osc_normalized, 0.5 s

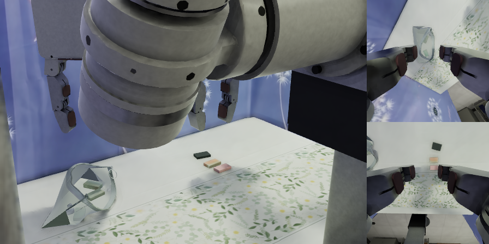R 518 -83 145, 4 0 -100, -1 -100 0, 75. L 559 231 189, -3 -2 -100, -79 -61 4, 74. Camera -342 628 582, 75 -55 -37, -59 -81 0

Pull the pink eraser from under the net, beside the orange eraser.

[0.000, 0.000, 0.000, 0.000, 0.000, 0.000, -0.48, 0.000, 0.000, 0.000, 0.000, 0.000, 0.000, -0.30]
